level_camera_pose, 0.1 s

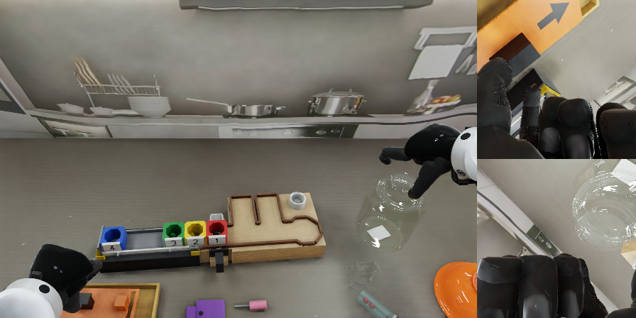R 347 485 482, 0 100 0, 18 0 -98, 72, tips -41 -113 180, -45 -204 179, -13 -137 112, 2 -131 102, 13 -132 90. L -274 594 294, 1 100 6, -5 -6 100, 32, tips -2 130 184, -4 177 182, 2 139 117, 13 138 107, 27 128 86. Camera 682, 1 68 73, 100 -1 0
R587621370500600500518500402072t500500500i500500500m500500500r500500500l500500500 L432648324501600506495494600032t500500500i500500500m500500500r500500500l500500500

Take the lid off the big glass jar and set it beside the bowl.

R587625370499600500518500402075 L432648324501600506495494600034i500499500
